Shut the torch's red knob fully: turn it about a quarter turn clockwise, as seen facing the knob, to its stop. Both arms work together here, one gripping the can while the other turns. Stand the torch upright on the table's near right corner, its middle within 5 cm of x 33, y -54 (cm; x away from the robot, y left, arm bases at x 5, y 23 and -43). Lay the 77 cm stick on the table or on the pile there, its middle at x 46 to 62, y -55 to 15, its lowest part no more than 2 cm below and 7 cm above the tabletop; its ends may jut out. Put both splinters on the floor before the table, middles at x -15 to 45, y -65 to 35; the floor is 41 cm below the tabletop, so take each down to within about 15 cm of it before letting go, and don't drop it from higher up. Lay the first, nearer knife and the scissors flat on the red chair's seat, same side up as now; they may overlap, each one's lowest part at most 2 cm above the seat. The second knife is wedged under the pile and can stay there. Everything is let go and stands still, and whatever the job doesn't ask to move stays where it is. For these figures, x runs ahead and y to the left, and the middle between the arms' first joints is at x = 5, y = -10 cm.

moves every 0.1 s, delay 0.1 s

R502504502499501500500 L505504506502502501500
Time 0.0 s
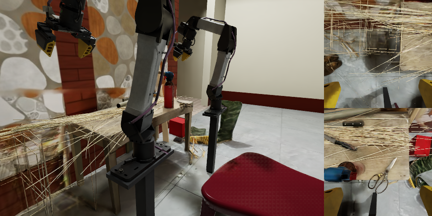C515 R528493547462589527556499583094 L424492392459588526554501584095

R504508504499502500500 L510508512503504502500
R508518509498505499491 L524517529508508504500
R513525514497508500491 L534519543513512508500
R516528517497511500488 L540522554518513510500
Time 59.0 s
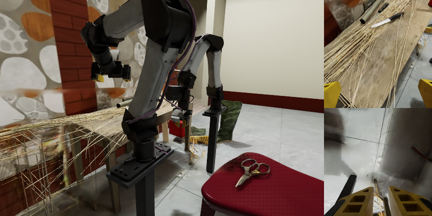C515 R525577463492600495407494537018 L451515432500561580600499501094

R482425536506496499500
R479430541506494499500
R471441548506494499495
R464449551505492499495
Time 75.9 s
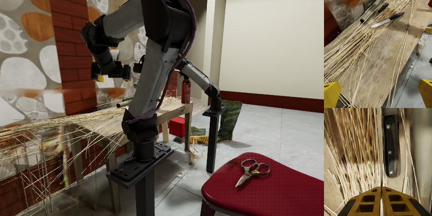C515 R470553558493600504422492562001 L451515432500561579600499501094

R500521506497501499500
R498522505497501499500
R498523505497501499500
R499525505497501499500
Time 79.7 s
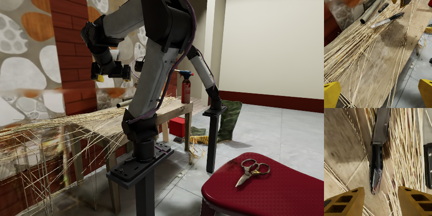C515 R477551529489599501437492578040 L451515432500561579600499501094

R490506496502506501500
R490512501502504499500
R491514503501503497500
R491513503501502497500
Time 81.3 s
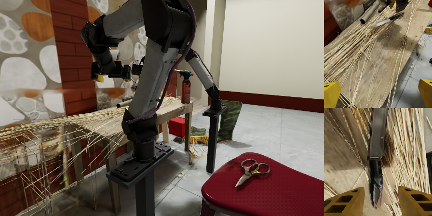C515 R473555528490599503443492581040 L451515432500561579600499501094

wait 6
R502510499499500497500
R502516498498501495500
R502517498498501495500
R501515499498501495500
R499508499499501497500
R498505499499500498500
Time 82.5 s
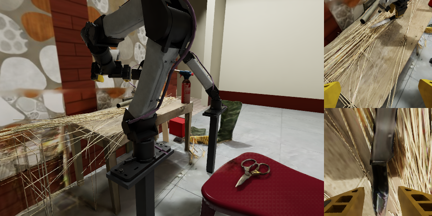C515 R474562528496600501443497582040 L451515432500561579600499501094

R498505499499500498500
R498504499
R498504499499500498500
R498503499
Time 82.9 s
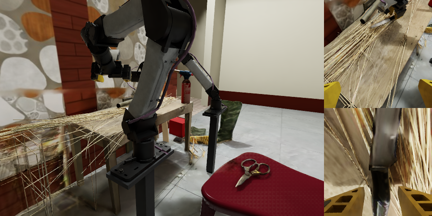C515 R474565528498600501443498582040 L451515432500561579600499501094

R498503499
R498501499
R498499499
R498499499
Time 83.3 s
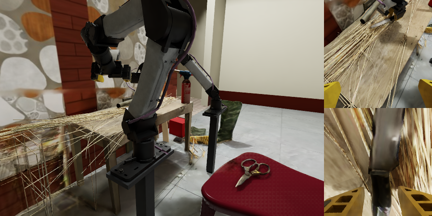C515 R474567528500600500443500582040 L451515432500561579600499501094

R498499499
R498499499
R498499499
R498499499
R498498499
R498498500
R498498500
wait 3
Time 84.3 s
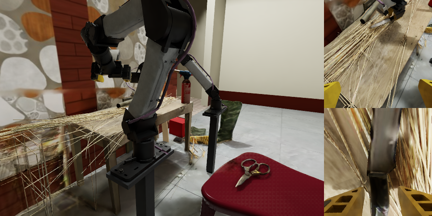C515 R473566528499600501443499582040 L451515432500561579600499501094

hold
hold
R501500500499500499460
R501500500499500500460
R500500500500500500478
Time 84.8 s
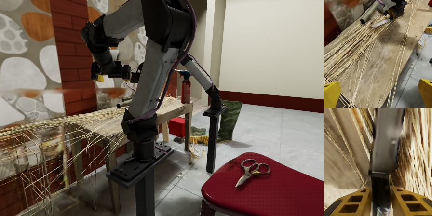C515 R473566527500600500443500582022 L451515432500561579600499501094

R500500500500500500478
R500500500500500500478
R502497501
R503495501
R505485503
R508475505
R509460505
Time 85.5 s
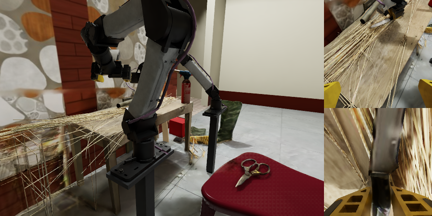C515 R473566527500600500443500582022 L451515432500561579600499501094

R509447504
R512440494501500503490
R517440483501499504490
R522452471501499503490
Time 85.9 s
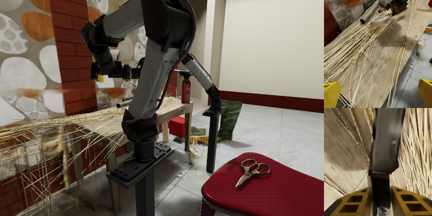C515 R476557527502600499443501582022 L451515432500561579600499501094

R525466462
R527478457500499500490
R519485470
R518485473
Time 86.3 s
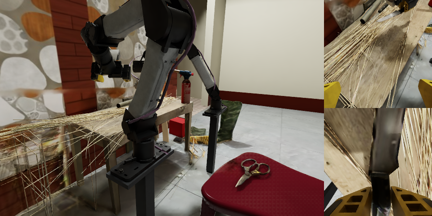C515 R483548515502600500441501580022 L451515432500561579600499501094

R517483472501501503490
R521482466501501503490
R514482472501500504490
R514484472501501504490
